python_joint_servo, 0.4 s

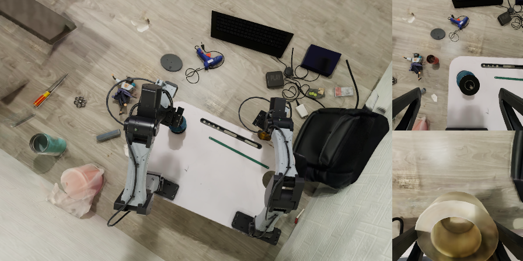R joints 17 119 90 -52 1 27, 411 -104 302, 15 4 -99, -16 -98 -6, 74. L joints 13 77 98 -83 7 11, 278 273 566, 48 -1 -88, 1 -100 2, 98. Camera 112 92 1595, 12 5 -99, 40 -92 0
right.servo_j([0.303, 2.078, 1.571, -0.906, 0.010, 0.469])
right.gripper.move(0.074)
left.servo_j([0.230, 1.348, 1.713, -1.451, 0.123, 0.188])
left.gripper.move(0.098)

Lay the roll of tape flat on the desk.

right.servo_j([0.529, 1.623, 1.133, -0.912, 0.063, 0.708])
right.gripper.move(0.033)
